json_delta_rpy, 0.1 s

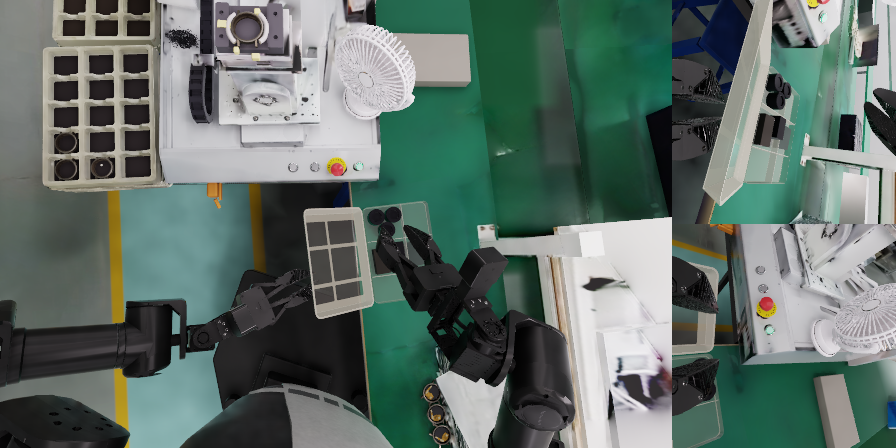R 376 -54 210, 58 50 -65, 40 -86 -31, 47. L 237 61 69, 65 -66 -37, -71 -70 0, 13. Camera 279 79 884, 11 -4 -99, 31 -95 7

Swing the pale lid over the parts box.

{"left": {"position": {"x": 4.6, "y": -9.1, "z": 12.7}, "rotation": {"roll": 0.4, "pitch": 0.3, "yaw": 0.2}, "grip": 0.13}}
